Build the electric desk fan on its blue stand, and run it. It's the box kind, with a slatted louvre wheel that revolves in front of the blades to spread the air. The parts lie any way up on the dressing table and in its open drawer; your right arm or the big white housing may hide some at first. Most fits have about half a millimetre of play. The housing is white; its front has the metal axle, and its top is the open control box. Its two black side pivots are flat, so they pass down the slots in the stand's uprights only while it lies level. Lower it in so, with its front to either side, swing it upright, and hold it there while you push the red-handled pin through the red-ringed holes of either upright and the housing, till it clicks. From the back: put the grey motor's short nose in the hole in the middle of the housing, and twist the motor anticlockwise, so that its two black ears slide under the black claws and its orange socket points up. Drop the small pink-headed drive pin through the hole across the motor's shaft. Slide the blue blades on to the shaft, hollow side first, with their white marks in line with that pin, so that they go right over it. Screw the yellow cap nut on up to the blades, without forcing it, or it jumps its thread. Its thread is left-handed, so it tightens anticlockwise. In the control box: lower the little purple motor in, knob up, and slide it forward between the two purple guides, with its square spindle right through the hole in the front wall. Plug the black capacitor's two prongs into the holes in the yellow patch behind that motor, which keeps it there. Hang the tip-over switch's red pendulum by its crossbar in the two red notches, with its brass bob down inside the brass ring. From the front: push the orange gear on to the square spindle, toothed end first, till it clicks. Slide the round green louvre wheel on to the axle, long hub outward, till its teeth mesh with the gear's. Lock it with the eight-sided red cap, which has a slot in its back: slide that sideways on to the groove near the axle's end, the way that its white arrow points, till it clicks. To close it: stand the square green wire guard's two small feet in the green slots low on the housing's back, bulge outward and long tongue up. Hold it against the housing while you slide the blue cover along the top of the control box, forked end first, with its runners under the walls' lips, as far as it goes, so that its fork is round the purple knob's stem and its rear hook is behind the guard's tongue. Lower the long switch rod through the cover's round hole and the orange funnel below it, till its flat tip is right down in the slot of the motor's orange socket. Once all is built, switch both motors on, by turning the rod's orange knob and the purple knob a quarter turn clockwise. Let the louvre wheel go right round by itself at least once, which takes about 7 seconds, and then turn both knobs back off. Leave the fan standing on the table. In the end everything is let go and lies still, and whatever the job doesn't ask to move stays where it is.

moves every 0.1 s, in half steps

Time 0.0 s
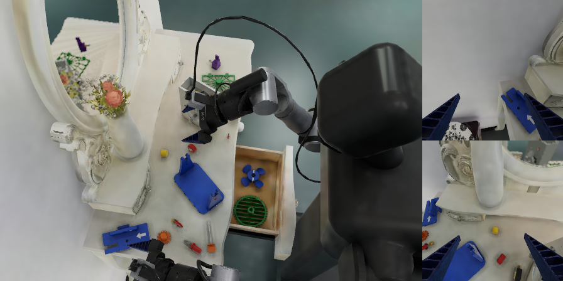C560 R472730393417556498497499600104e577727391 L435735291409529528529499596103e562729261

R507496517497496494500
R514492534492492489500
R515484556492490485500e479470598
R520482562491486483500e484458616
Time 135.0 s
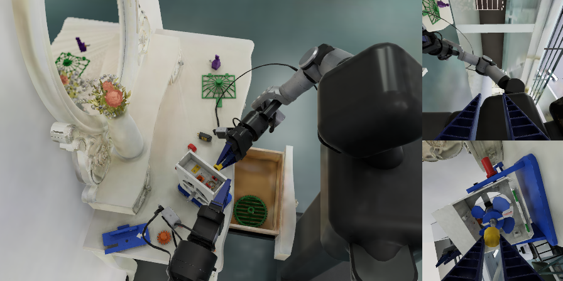C560 R500759371433500426528593475024e580706430 L506689330534500594500400500036e517657224

R490500487
R492500487
R492500489
R493500491
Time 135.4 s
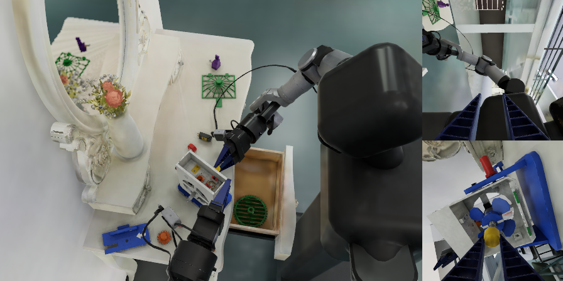C560 R498759369433500426528593475024e579707430 L506689330534500594500400500036e517657224

R492498489
R495498493
hold
hold
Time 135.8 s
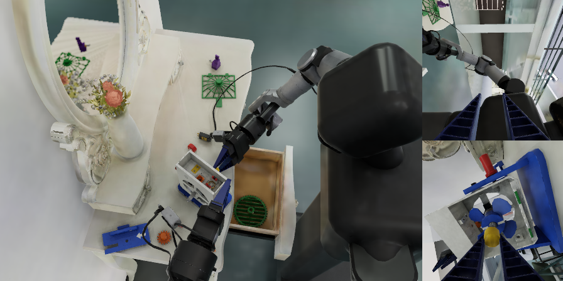C560 R497759367433500426528593475024e579707430 L506689330534500594500400500036e517657224

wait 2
R497502494504496497490
R496502490507492495490
R494498491504494497490
R494498491
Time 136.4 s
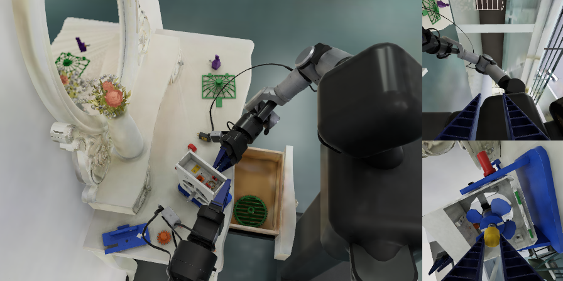C560 R496759366436503423530593478024e577705431 L506689330534500594500400500036e517657224

R494500491
R495500493
R495500493
R495500493
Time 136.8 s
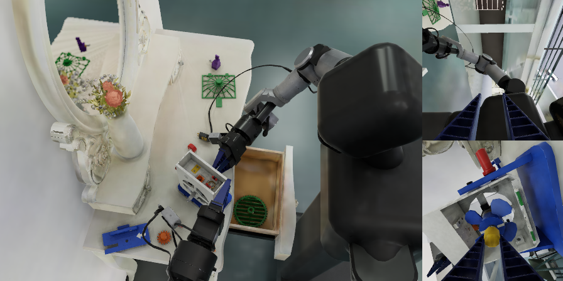C560 R495759364436503423530593478024e576706430 L506689330534500594500400500036e517657224

R495500497
R498500498
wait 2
R497500496
R495500493
